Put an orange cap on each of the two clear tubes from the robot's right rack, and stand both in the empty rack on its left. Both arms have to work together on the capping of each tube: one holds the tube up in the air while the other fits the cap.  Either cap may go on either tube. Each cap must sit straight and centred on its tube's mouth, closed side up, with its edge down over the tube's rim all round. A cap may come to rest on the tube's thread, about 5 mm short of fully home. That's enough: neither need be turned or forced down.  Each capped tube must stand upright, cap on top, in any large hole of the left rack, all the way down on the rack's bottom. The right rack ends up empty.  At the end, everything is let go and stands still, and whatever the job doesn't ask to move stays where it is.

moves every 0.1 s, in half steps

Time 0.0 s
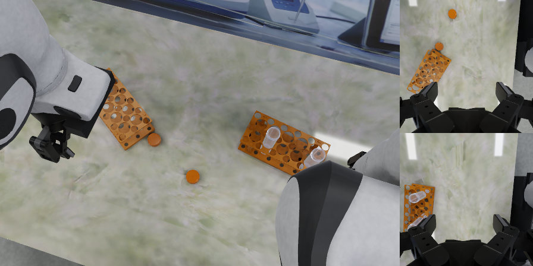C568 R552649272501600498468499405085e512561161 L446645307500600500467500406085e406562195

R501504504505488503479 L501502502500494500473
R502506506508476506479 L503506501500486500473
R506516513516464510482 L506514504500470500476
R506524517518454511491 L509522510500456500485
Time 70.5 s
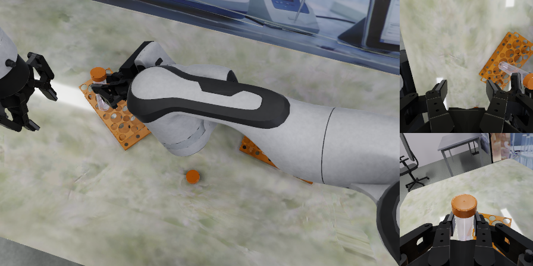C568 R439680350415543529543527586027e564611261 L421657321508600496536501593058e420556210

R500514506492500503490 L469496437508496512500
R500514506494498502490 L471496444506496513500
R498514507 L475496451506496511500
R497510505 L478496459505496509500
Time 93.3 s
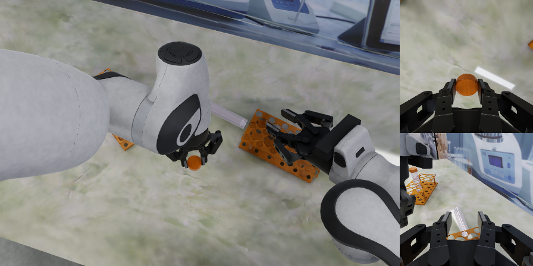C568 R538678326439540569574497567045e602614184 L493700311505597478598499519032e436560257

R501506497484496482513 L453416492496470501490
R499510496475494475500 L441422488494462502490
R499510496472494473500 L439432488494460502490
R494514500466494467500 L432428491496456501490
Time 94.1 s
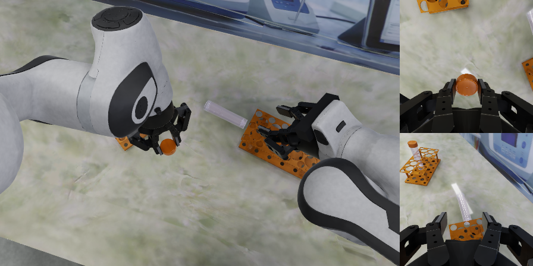C568 R534678327448565556569493572053e589587197 L478681314513597481586499551032e425554237

R490522522467498464500 L445438487494458500490
R483522531466498461500 L441434488496456499490
R476522537463498459500 L439430487496452499490
R484520535469500464500 L447440486495458497490
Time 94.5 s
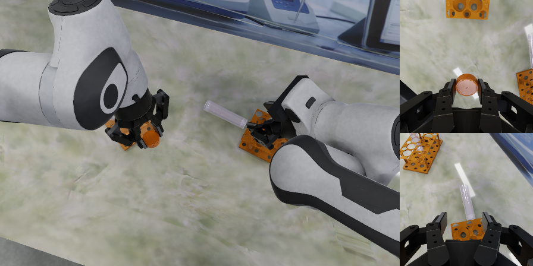C568 R528681331457579544565493576053e576574210 L470672315516597483575499567032e421553228

R482520542468500462500 L443434487495456497490
R483520544467500458500 L441432486495452497490
R489516537471500463500 L449440485495456497490
R481512544470500459500e391474572 L447438486495456497490
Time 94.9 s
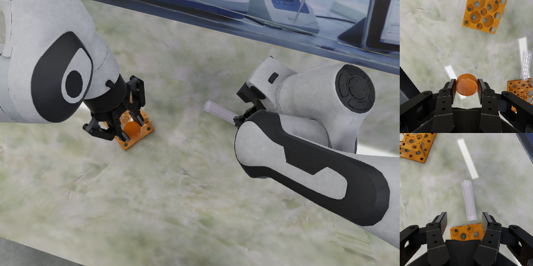C568 R521685336469590532561493579053e559567223 L462663316520597487560499580032e419554219

R476510548467500456500e404492574 L447438486495454497490
R471516552463498453500 L460450486495464497490
R466516557463498451500 L472464484495474497490
R465524560463498451500 L486482482495484497490
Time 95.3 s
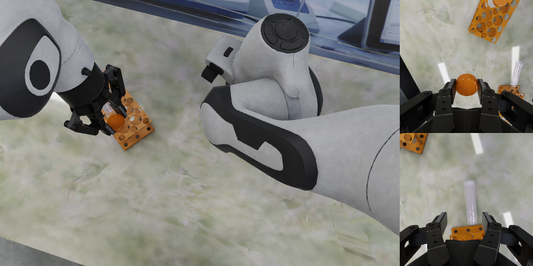C568 R513686342489598516555493583053e546568235 L456656317522597490548498587032e418555212

R468534563463500451500e485582621 L494492481493488498490
R474558561463500453500e503612636 L496498482493490498490
R482580561462502456500 L497498484493492498490
R497600554463502458500 L497498484495492497490
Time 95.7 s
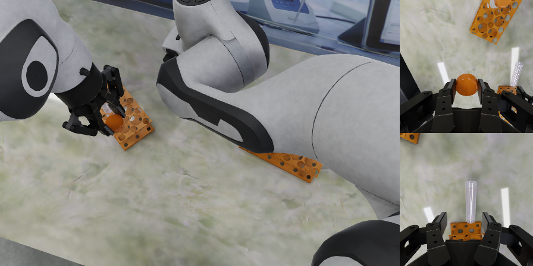C568 R505689346516599499548493587053e543577249 L456656316522597490547498588032e418555212

R506606549464504461500e558728651 L498496486495492497490
R510592543472508473500e553710622 L498496486495492497490
R516586535477514482500 L498496486495492497490
R523580526481516487500 L498496486495492497490
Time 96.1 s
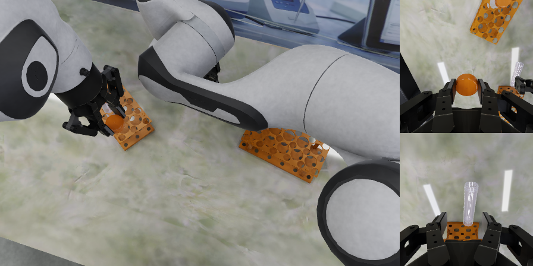C568 R504698350531594488544497590053e548600264 L456656316522597490547499588032e418555212

R525568519485514486500 L498496486495492497490
R521554514487514487500 L498496486495494497490
R518548509491514490500 L499496490
R517546507494514494500 L498498494
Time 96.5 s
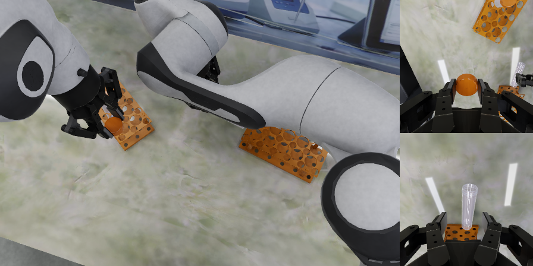C568 R504703351535592483544500590053e550615269 L456656315523597489544500590032e417555211

R521544506496512495500
R523540505497512492500
R522534503497512492500e503558509
R522532503499512492500e505556509
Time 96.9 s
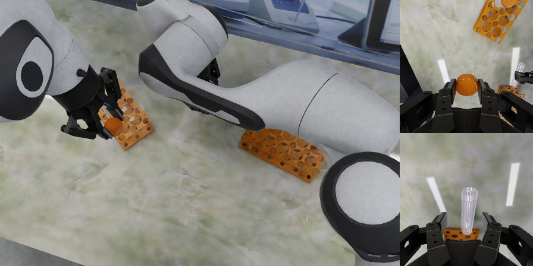C568 R504706351535592482545501590053e550619270 L456656314523597488544500590032e417555211

R520528502500512494500
R521528501498512494500
R525524500498510494500
R528520501498510494500
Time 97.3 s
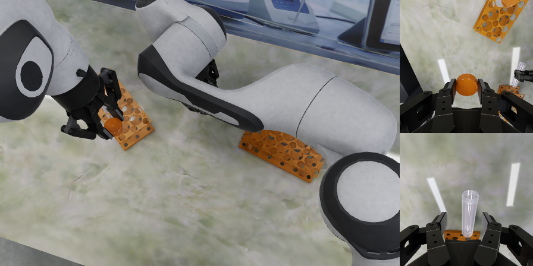C568 R504707351535592481545501589053e550622271 L456656314524596488544500590032e417555211

R526518502500510494500
R526518502500510494500
R528520501499510492500
R528520501499510492500
R527520499499510492500
R527520499498510494500
R527520499498510494500
R527520499498510494500
R527520499498510494500
R525520500498510494500
R521520501498510494500
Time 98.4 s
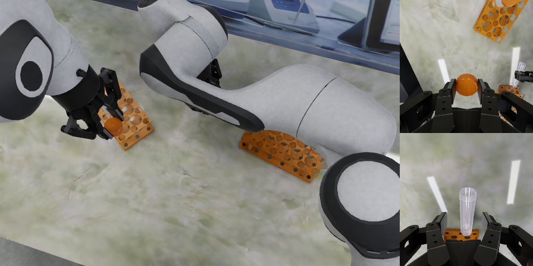C568 R506708352536591480547501588053e551623271 L456656314524596488544500590032e417555210

R513516500499506496500
R506508500
R504504501
R504502501
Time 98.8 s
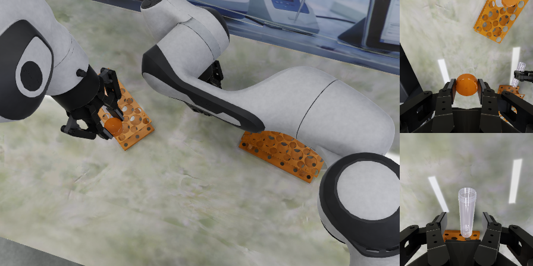C568 R506709351536591479547501588053e551625271 L456656314524596488544500590032e417555210

R505502503
R504502501
R503502501
hold
R503504501
R503504501
R504512501
R506520500
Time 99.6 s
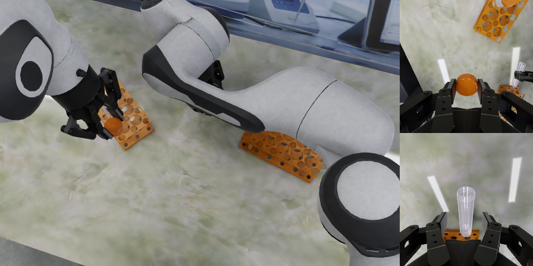C568 R507710351537591479548500588053e551625271 L456656314524596488544500590032e417555210

R506530498
R508536497
R508530499
R509528501
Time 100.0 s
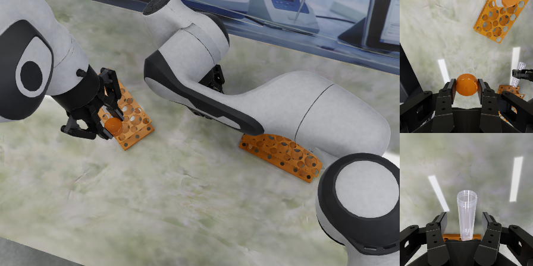C568 R507714351537590478549501587053e551628271 L456656314524596488544500590032e417555210

R509524503
R508522504
R508522504
R506522504504500501500e509512497
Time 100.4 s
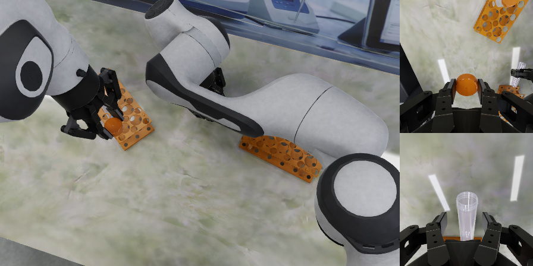C568 R508716350537590478549501587053e551629271 L456656314524596488544500590032e417555210

R506524506
R506520504
R501516504
R501510504
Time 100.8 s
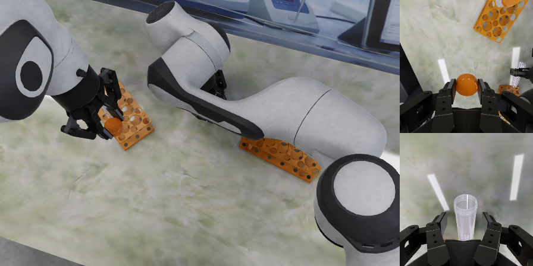C568 R509719350538590478549501587053e551631271 L456656314524596488544500590032e417555210

R499506504
R500504506
R500504506
R498504507
R498504507
R498504507
R498504507
R498504507
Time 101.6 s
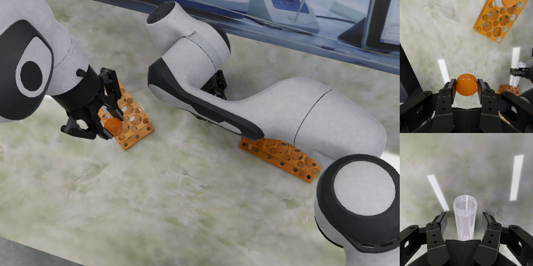C568 R509719351538590478549500587053e551631271 L456656314524596488544500590032e417555210

R499502504
hold
hold
hold
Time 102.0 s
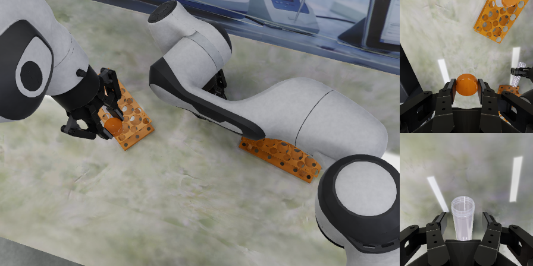C568 R509719351537591479549500587053e552631271 L456656314524596488544500590032e417555210

hold
hold
hold
hold
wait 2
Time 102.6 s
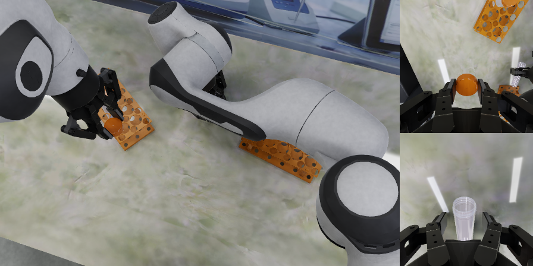C568 R509719351536591479549500587053e552631271 L456656314524596488544500590032e417555210

hold
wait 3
R503498501
R503496501501500497460
R503496501501500497460
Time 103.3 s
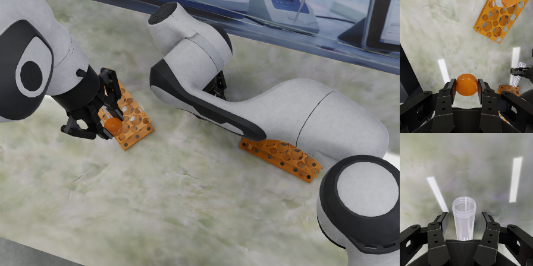C568 R509719351537591479549500587050e552631271 L456656314524596488544500590032e417555210

R503496501501500497460
R499498498500500500460
R501500497500500500469
R501502497500500500473
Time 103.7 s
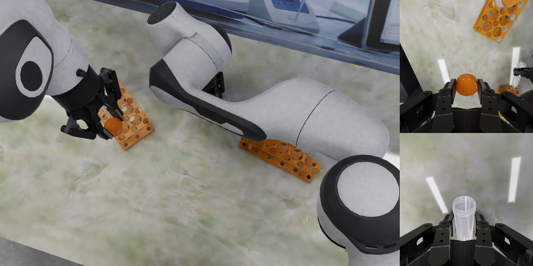C568 R509719351537591480549499587027e552630271 L456656314524596488544500590032e417555210

R501502497500500500473
R501502497498500501473
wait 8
R499498498
R499496498
R489478504
R480460509
R477430512
R473404515
R477410514
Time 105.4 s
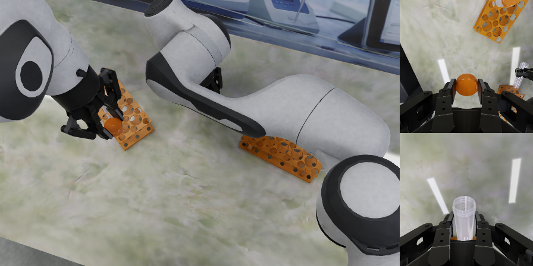C568 R507712352536591480549500587027e552629271 L456656314524596488544500590032e417555210

R485402511500500500490
R490404509503498501490
R496428508
R502422506507498515490
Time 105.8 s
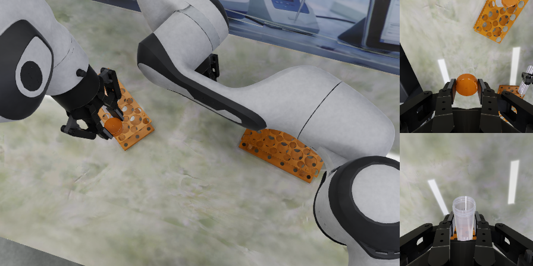C568 R504701353534592482549499587027e553627270 L456656314524596488544500590032e417555210

R505412503513498525490e561462469
R506422500512498523490e561462467
R508412497516496530490
R503406497522496535490
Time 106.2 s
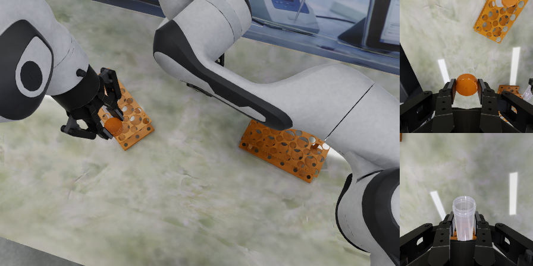C568 R505692354523596486550500586027e559623267 L456656314524596488544500590032e417555210

R494410496525494542490
R492416494528494548490
R487438492527494550490e600508427
R475460489528494552490e596522426
